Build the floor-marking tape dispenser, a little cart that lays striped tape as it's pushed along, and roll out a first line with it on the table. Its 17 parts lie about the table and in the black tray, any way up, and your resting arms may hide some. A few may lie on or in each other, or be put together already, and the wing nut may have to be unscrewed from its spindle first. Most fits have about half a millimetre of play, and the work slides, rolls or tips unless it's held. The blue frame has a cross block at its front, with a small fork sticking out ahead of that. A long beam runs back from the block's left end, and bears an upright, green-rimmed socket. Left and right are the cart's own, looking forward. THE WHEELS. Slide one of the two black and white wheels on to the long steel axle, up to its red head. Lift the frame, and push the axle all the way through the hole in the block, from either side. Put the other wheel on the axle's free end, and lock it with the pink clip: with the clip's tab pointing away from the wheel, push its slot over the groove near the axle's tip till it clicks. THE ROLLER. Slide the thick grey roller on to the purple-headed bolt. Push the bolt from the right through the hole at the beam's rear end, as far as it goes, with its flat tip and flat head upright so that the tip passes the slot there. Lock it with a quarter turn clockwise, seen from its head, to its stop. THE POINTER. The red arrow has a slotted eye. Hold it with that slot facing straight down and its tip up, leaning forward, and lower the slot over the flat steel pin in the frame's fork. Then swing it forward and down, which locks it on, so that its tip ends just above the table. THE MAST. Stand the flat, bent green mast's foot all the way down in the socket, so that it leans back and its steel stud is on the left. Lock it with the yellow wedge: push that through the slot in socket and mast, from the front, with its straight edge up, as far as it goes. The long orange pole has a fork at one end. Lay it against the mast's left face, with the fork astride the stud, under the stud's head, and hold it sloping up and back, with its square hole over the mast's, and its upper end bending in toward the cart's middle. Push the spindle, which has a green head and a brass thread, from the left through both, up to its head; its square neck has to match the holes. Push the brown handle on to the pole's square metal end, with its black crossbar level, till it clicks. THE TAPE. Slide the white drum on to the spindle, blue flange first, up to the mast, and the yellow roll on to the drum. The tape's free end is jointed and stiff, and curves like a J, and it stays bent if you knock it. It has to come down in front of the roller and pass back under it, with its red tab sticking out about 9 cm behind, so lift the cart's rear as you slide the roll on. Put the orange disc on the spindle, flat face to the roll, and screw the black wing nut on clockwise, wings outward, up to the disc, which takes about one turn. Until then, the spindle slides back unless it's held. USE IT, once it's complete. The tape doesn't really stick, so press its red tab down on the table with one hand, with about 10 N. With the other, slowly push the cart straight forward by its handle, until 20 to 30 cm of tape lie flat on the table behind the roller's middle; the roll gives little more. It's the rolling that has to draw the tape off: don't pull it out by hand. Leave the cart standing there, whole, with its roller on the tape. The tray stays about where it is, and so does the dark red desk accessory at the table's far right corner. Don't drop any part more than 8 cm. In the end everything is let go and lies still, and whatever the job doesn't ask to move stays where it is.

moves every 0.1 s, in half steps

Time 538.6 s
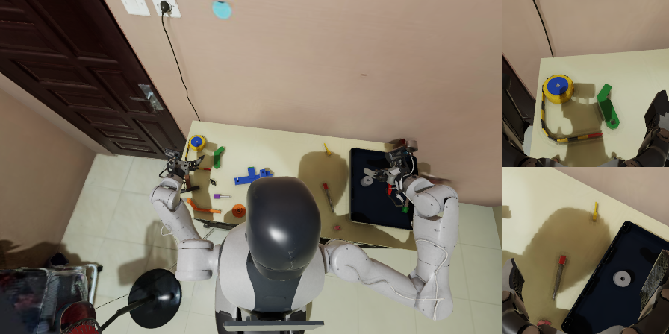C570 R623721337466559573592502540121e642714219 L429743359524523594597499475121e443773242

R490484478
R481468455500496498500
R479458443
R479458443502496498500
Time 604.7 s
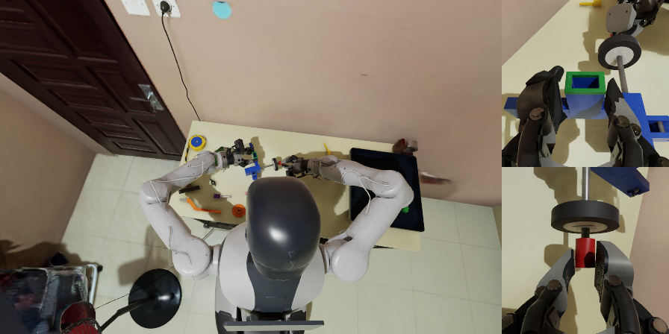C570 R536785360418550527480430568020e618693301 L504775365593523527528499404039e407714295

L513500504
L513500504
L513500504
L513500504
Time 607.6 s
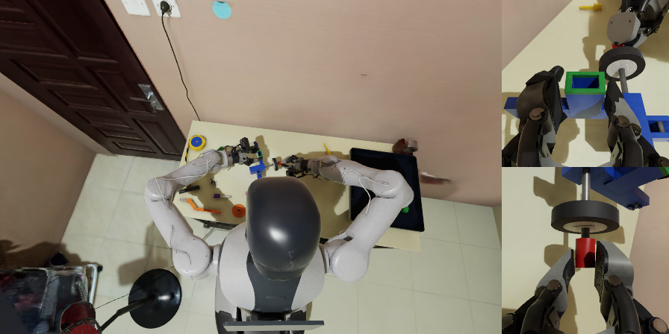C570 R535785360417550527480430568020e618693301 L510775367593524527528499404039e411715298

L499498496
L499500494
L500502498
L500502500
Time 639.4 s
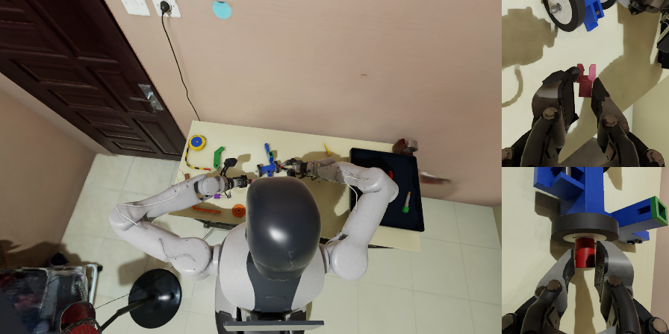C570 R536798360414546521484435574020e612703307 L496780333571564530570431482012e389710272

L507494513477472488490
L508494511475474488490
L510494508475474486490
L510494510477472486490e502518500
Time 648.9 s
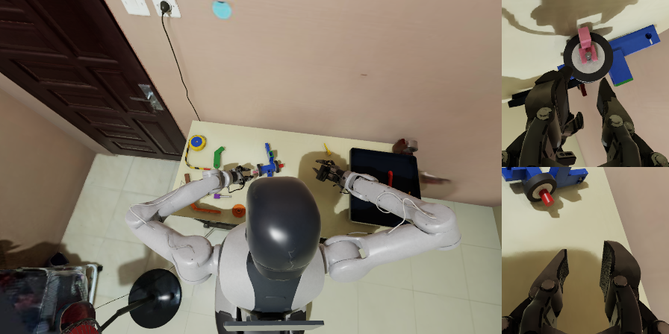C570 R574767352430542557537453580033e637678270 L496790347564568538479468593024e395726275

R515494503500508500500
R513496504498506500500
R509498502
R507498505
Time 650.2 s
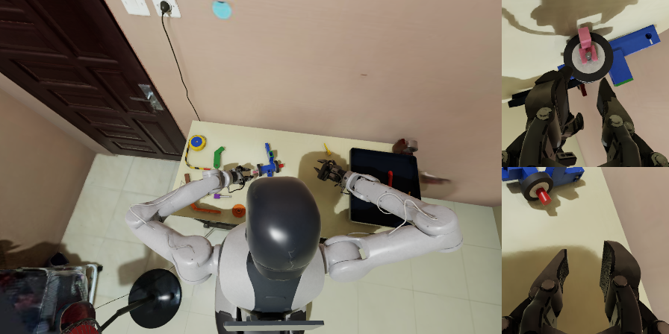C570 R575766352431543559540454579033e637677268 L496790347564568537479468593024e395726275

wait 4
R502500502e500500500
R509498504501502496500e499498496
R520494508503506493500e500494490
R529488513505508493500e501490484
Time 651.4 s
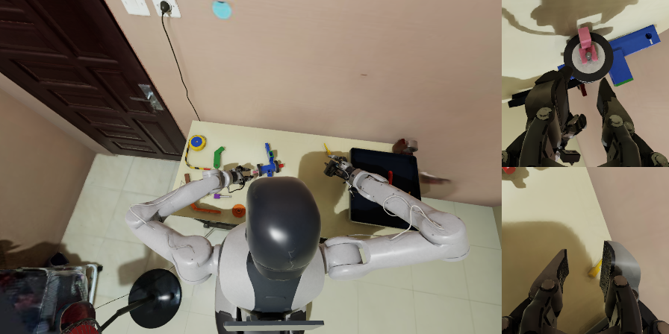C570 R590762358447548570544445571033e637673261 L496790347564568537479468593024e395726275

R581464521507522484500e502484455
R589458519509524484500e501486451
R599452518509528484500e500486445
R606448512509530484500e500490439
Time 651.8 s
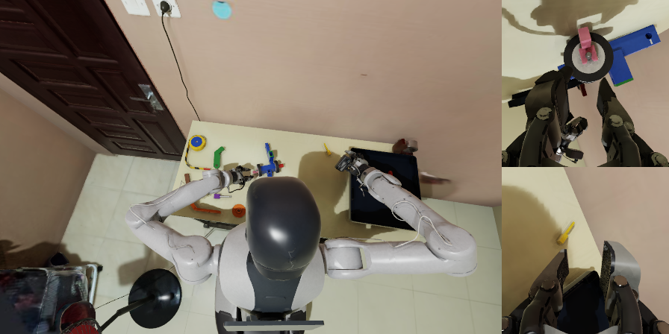C570 R607755361464550579548438562033e637670253 L496790347564568537479468593024e395726275

R613444505510534486500e500494435
R617442496510536488500e501500431
R619442485510538490500e500506427
R622444477511540492500e500514425
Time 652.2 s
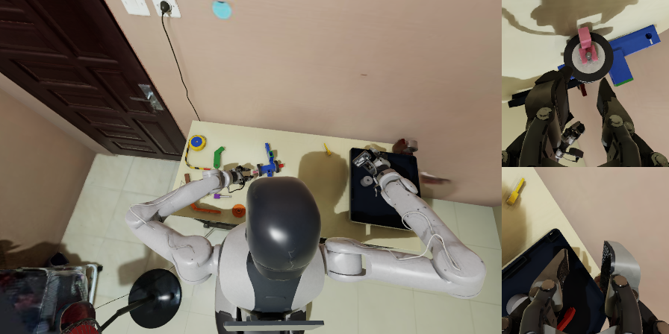C570 R635744359494547588556429542033e637671238 L496790347564568537479468593024e395726275

R620450467509542496500e500522425
R616456457508542500500e498530425
R611462450509542502500e498538425
R603472444509542506500e497546429
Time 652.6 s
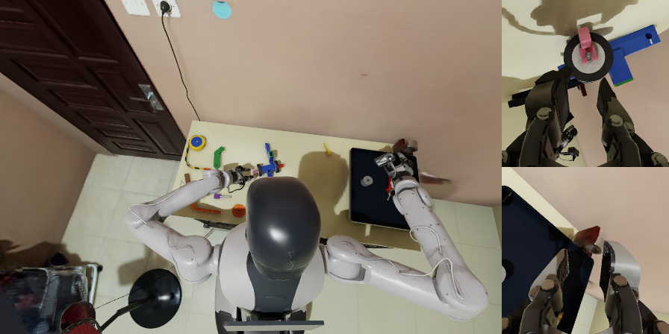C570 R656738351518544588564427523033e637676225 L496790347564568537479468593024e395726275

R592484440508540511500e497554431
R581498435507540515500e496562438
R568510438507538517500e495568444
R552522441506534521500e494574450
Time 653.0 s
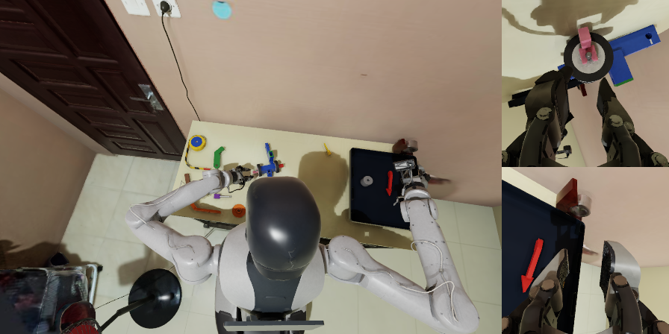C570 R675739336541544580575434498033e636689212 L496790347564568537479468593024e395726275

R538532446505530524500e494580458
R524538455505528526500e494582467
R508546466505526527500e494584477
R494550477504522530500e493586485
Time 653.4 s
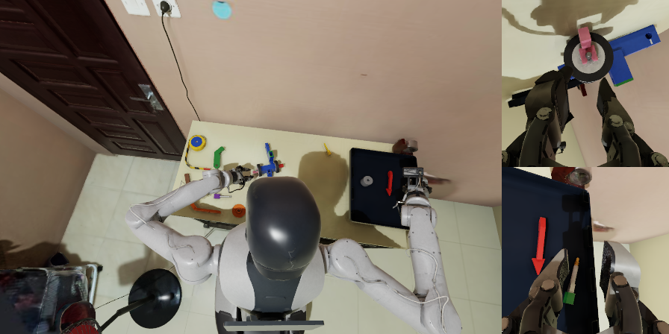C570 R680749327548552571584449481033e635705205 L496790347564568537479468593024e395726275

R481552485504516530500e493584493
R471550495504512530500e492582500
R462550503504510530500e491580508
R454542515504508530500e493576516
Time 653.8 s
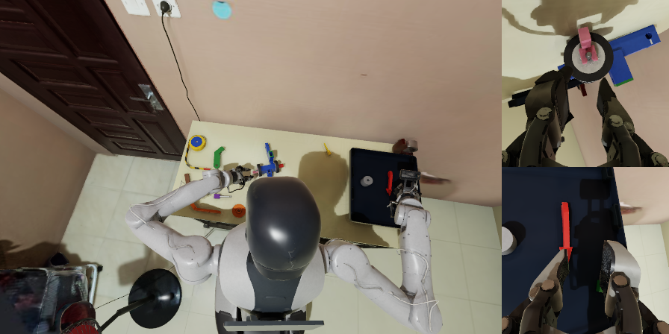C570 R674760325542562566591468472033e633721206 L496790347564568537479468593024e395726275

R447538520503504528500e492570520
R444530525503500524500e492566524
R442526527501500524500e493560528
R443520531502498522500e494554530
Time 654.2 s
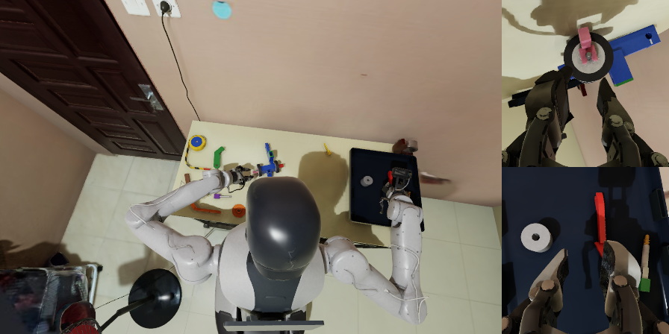C570 R663768329531569566595484471033e632733210 L496790347564568537479468593024e395726275

R443514531503496518500e493546528
R448510528501496516500e493540526
R454506525501496514500e495534525
R460502524502496512500e496526523
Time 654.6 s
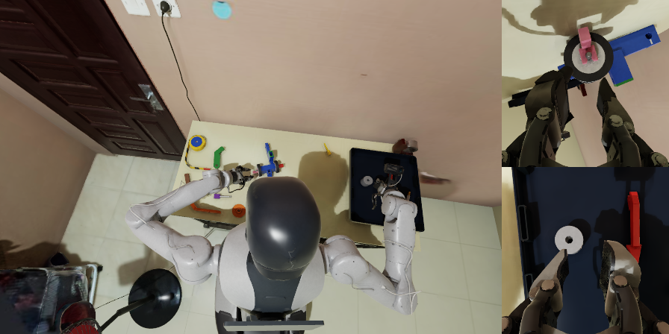C570 R653770334522572566596495474033e631741215 L496790347564568537479468593024e395726275

R467500519502496508500e495520517
R476498513501496506500e496514513
R487498507e498508509
R494500503e498504502
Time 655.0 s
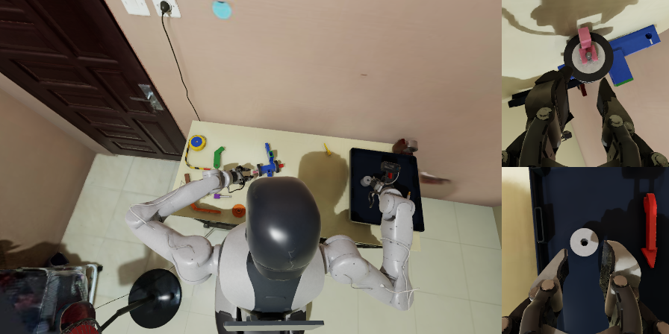C570 R649770336518572567597499475033e630743217 L496790347564568537479468593024e395726275

hold
hold
hold
hold
R500524500500500500520 L487500505514502510500
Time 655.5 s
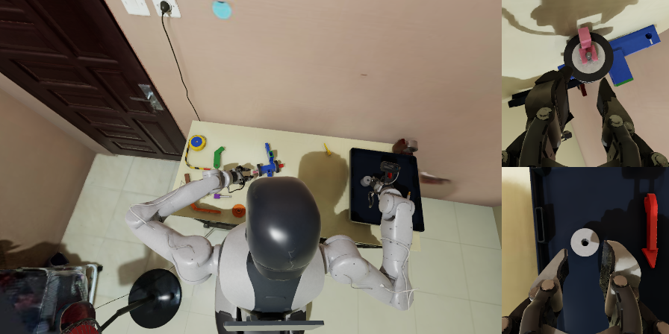C570 R649771336518572567597499476036e630744217 L496790347563568539480466592024e395726275

R500552500500500500520 L475498509527502521500
R500570498498500500532 L471498508529500525500
R499572496498500500522 L475494507529500523500
R499544496498500500513 L473496507529502525500
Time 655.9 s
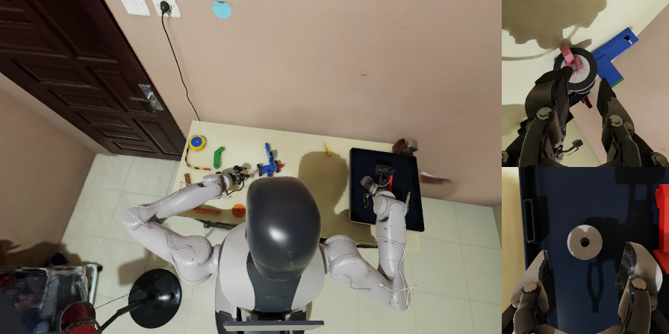C570 R649782337518572568597499476071e628745216 L490789350551568553488444582024e393725273

R499518494 L473498505529502525500
L473498505529500525500
L474498503529502525500
L476496503529504523500
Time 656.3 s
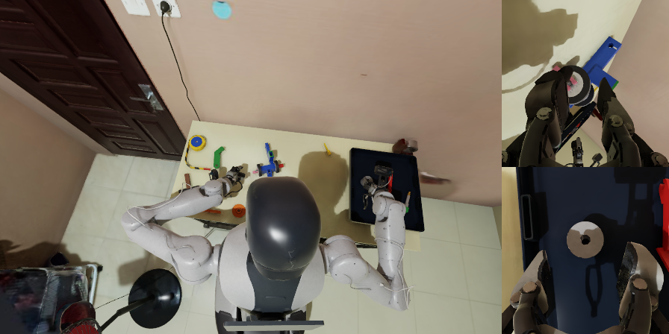C570 R649783336518572567597499476072e628745216 L484788352540562568501426567024e392724271

L474496503529504523500
L474496503529504523500
L476494501529504523500
L478494500529506523500e497510482
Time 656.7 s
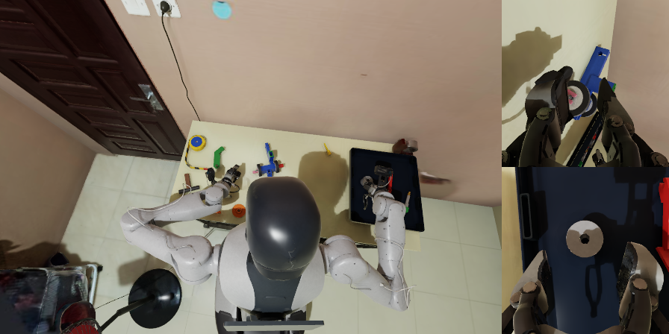C570 R649783336518572567597498476072e628745216 L479786353533553578514415551024e391724269

L478494500529506523500e496510480
L475492499528506521500
L477490498530508521500
L477492498529510523500
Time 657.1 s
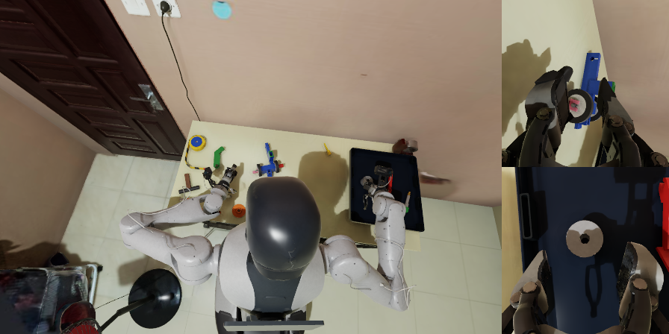C570 R649783336518572567597498476072e628745216 L475782353531537588533409527024e390725266

L477494498529510523500
L477492498529510523500
L477494496529512523500
L478492494529514523500
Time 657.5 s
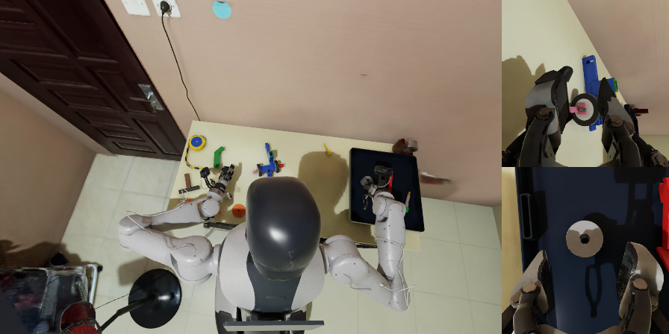C570 R649783336518572567597498476072e628745216 L472779353534523591546412505024e389724264

L478494492527514523500
L480494492525514522500
L480496492525516522500
L482496491527518523500
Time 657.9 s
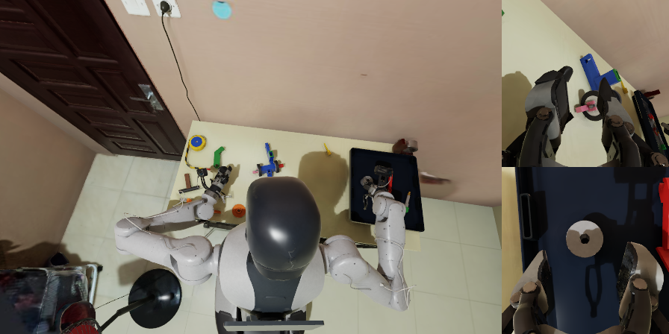C570 R649783336518572567597498476072e628745216 L469777350543510590560423479024e388721261

L484496489525518524500
L483494487525520524500
L483494487523522524500
L481500487521520524500
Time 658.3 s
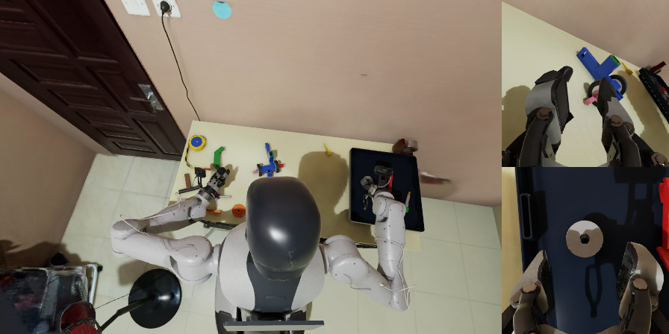C570 R649783336518572567597498476072e628745216 L467775347556502583567439457024e386719258

L483500485521522523500
L484502483521524523500
L481502483519524525500
L482504483517524525500
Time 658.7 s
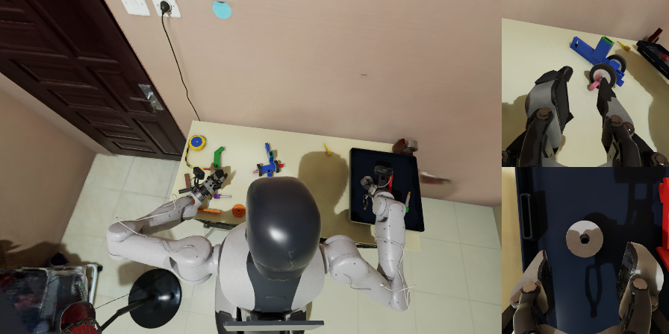C570 R649783336518572567597498476072e628745216 L465775343569501573565455439024e385716257

L480504481515524526500
L482508479513526526500
L480508479513526526500
L480508479513526526500
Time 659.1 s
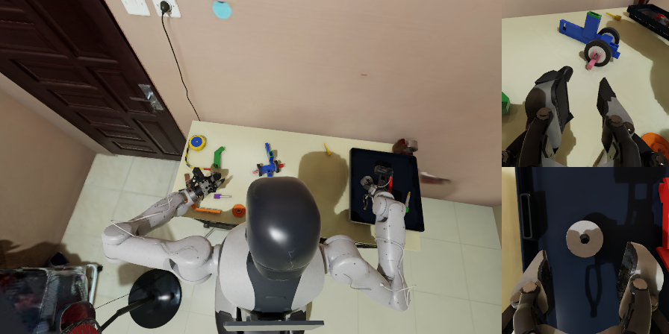C570 R649783336518572567597498476072e628745216 L463777336582509556557475421024e384712254

L478508480511526526500
L476510480509528527500
L475510478509528527500
L472512479507526527508
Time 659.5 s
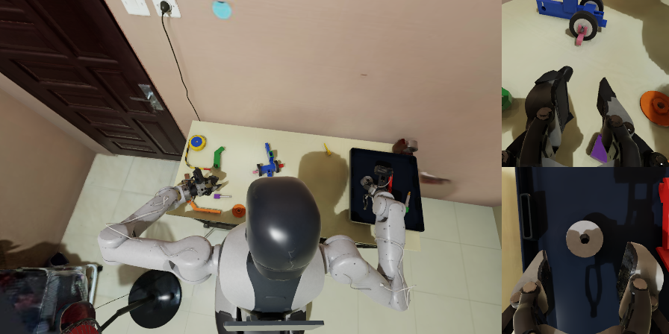C570 R649783336518572567597498476072e628745216 L459780330589523538542489410025e384709253

L471514477503526526507
L467514478501526528510
L467516478501526528507
L470514479501524526510
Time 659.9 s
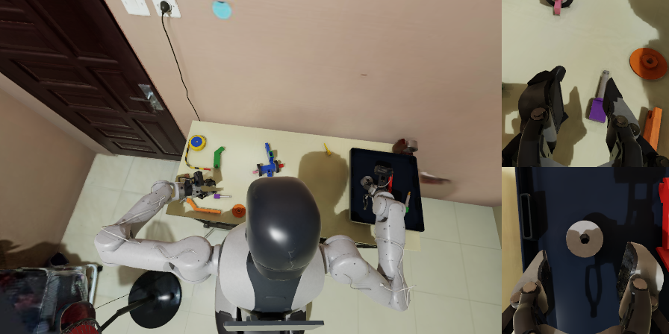C570 R649783336518572567597498476072e628745216 L453784323589541520524496403038e383707252

L474512483500520520507
L479506488501516516500
L487502496502508510500
L489502498502506508505
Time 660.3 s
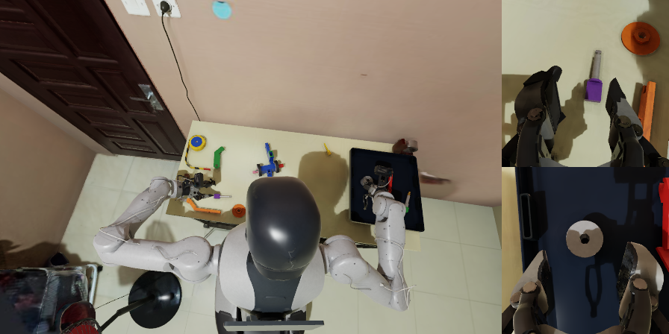C570 R649783336518572567597498476072e628745216 L450786320586550511514497401044e383706252

L488506492500508510505
L489504494500508510500
L493502495499506506500
L495502497501506506500
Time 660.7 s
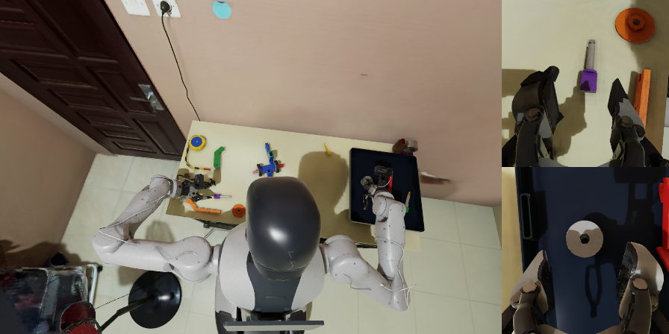C570 R649783336518572567597498476072e628745216 L448787318583555506510497400047e383706252

L493504495501508506500
L493502495501508506500
L496500499501504506500
hold
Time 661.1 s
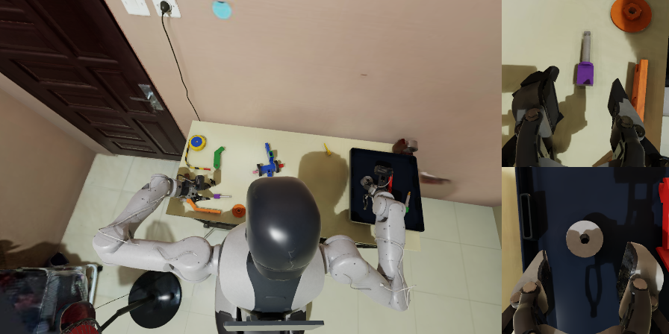C570 R649783336518572567597498476072e628745216 L447788317581558503506498400047e383706252

hold
hold
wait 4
R502524510 L510522500500502500500
R503542516 L518540501
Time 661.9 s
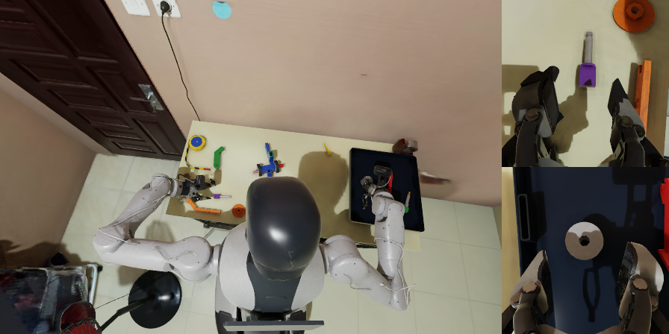C570 R649785337518572567597498476072e628745216 L447789318581558504505499400047e383706252

R503540514 L520542496498504500500
R503530514 L514536497
R503526514 L512530500
R500526510 L512528498
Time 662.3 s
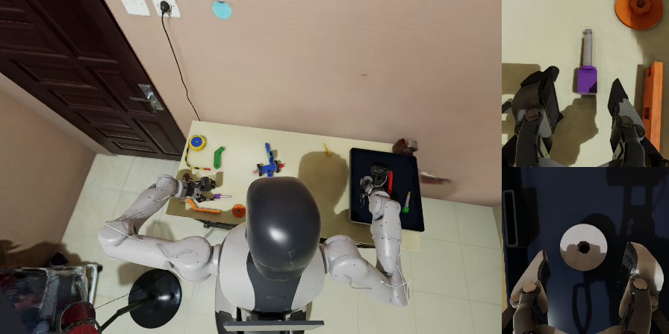C570 R650793339518572567597498476072e629746219 L451796318581558502504498400047e384710257

R500516508 L507520497
R502512508 L507516497
R503510507 L506516499
R501510506 L506516499
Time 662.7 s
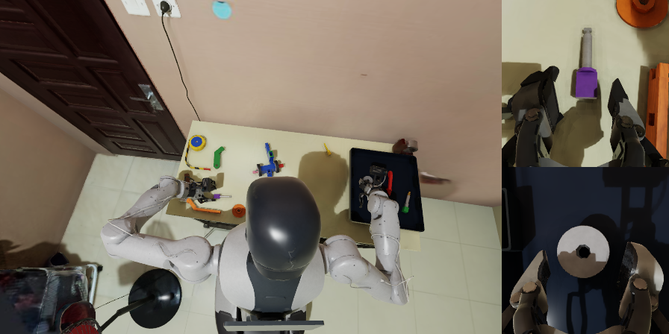C570 R650796340518572567597498476072e629747220 L452799317581558502504498400047e385711258

R501510506 L506514499
R502508508 L506514499
R502508508 L506514499
R499508506 L504512499e503498516
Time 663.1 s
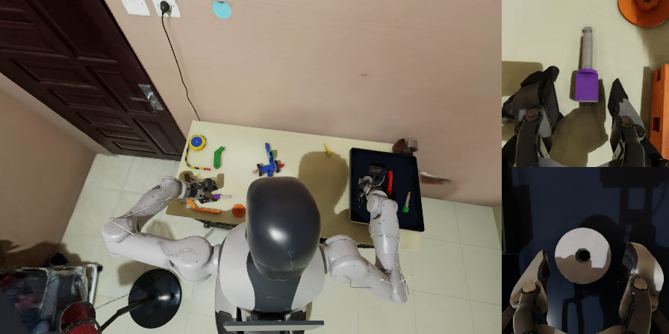C570 R650798341518572567597498476072e629747221 L453801317581558502504498400047e385712259

R501504504502500500460 L502508500500502500460e503496514
R500500502500500500460 L500502502500502500460
R500500502500500500460 L500502502500500500466
R500500502500500500460 L502502500500500500477
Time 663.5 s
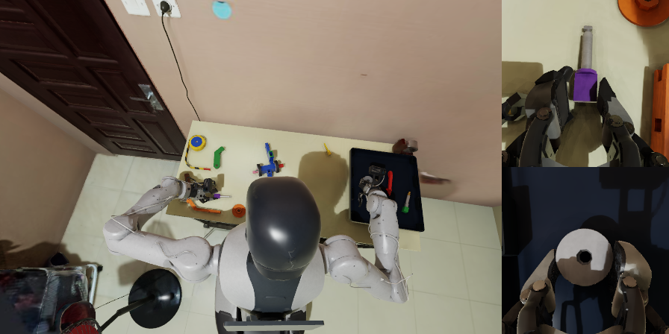C570 R650798341518572567597498476052e629747221 L453801317581558502503498400024e385711260

R500500502500500500460 L500502500500500500477
R500500500500500500460 L500502500500500500477
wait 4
R500468502 L500470500
R500434502 L500436502
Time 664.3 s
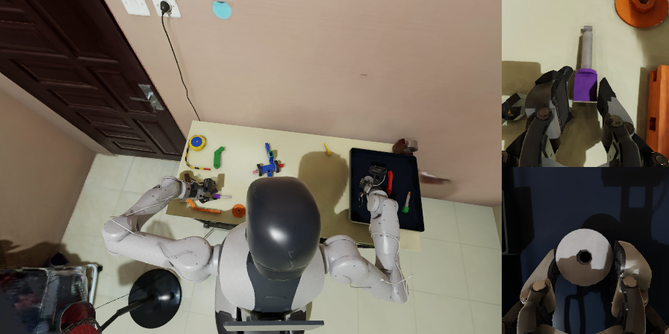C570 R650794341518572567597499475052e629747221 L453798317581559501503497400024e385710259

R497412507 L508420529502488498490
R493414507500498500490 L513428548504476497490
R474428513497496507490 L515448546502476498490
R457438519496496513490 L514462542502478498490
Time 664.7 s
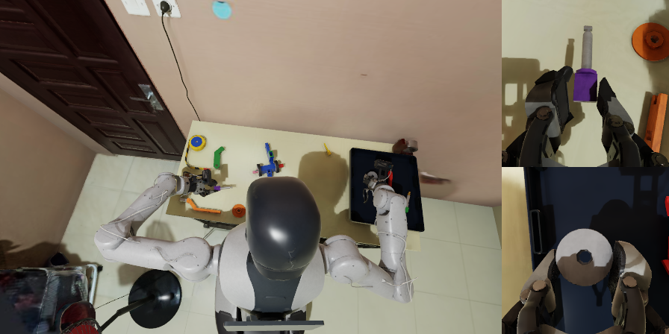C570 R647780342514574565597502476052e632744223 L456786326581557514518498402024e384706255

R449442522498494513490 L514470540502480498490
R448444524498492513490 L513472538499478496490
R444450525495492515490 L514474540497476494490
R446452525495494515490 L513476538497478494490
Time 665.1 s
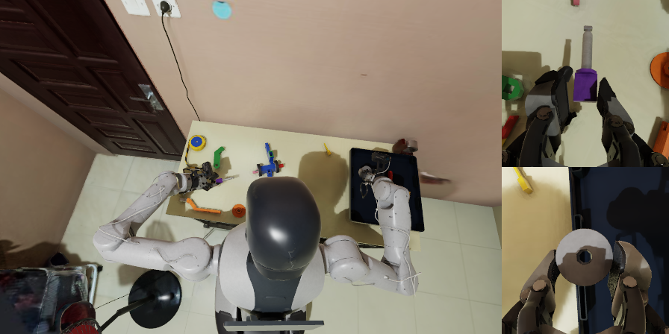C570 R635771346503578563597513480052e636741230 L458781334579556526535495406024e383706254

R446454525496494513490 L515474546493474493490
R443458523497494515490 L520474553488468492490
R439462524495492515490 L524474552486470489490
R439464524495492515490e526454540 L526474548483472485490
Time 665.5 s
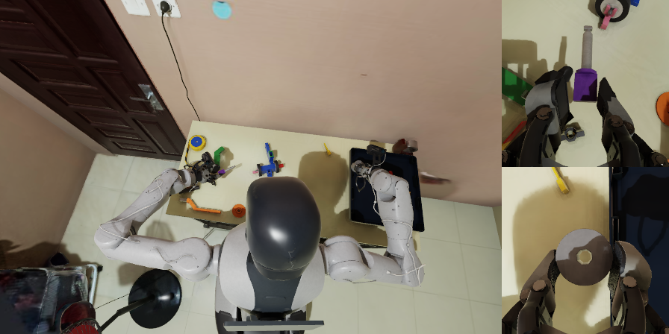C570 R623764350490580560596524483052e640736238 L461777345575554539554483418024e384706257

R437468524495492517490e526448540 L523476546479474484490
R439472524493492516490 L522476543477478484490
R437478524493492516490 L522476541476480482490
R438478526495492515490 L522476539476482480490
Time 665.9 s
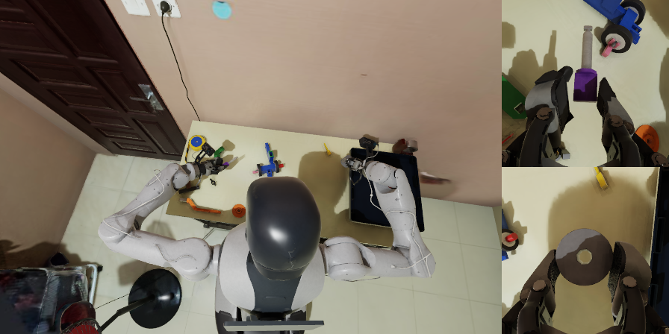C570 R609759354476580554592537487052e644725246 L466773353575551542563462433024e386707263

R437484524493494518490 L523478534473484479490
R438486526493494518490 L523476534473486479490
R451490522494494513490 L524476530473490477490
R480492514496498503490e492530530 L514484520487496486490e507514517
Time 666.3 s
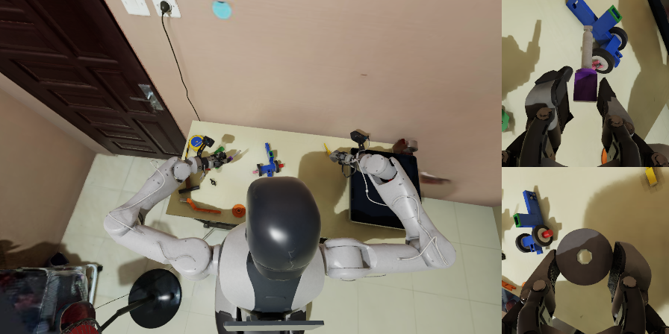C570 R596756359462577551587549490052e647706253 L470769359579547539561441447024e388708269

R470504512492496502490e476642545 L514486518487496486490e509516517
R441506513489494516490e466700555 L520486519477496476490
R424504519486494525490e456714569 L525484524474498472490
R407504524485492529490e444724582 L523488524474500472490
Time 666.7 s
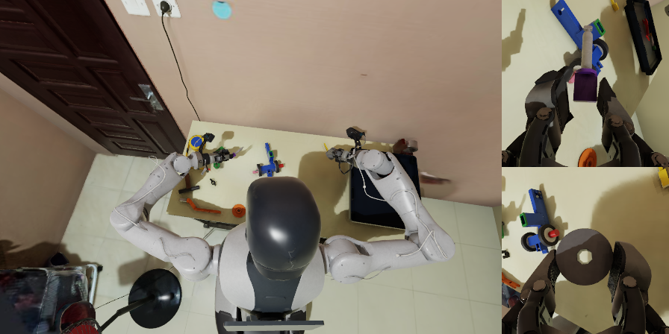C570 R591755362459577548585551491052e646705258 L474766363586539534551424460024e391712274

R391504527484490534490e432734590 L523490522476502470490
R381504529483488538490e423742596 L522496520478504470490
R373504530481488540490e413746598 L522500518478504470490
R372504531482488542490e404742596 L522502518478504470490
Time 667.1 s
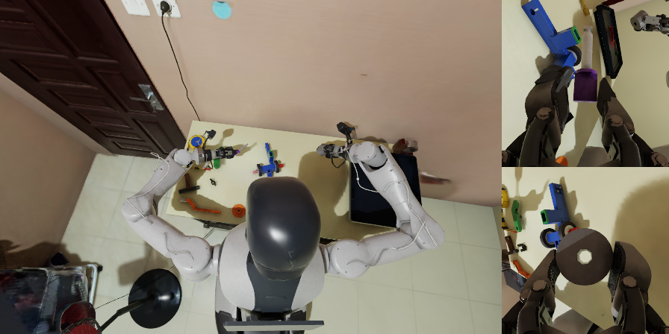C570 R578753366449576541581558494052e642712268 L479764366594524526531409473024e396717281

R372504531480490547490e397732591 L520502519478504470490
R377506530479494551490e393712580 L512502512486502482490
R386506530476498556490e395678567 L503502506
R397510528476500554490e406630553
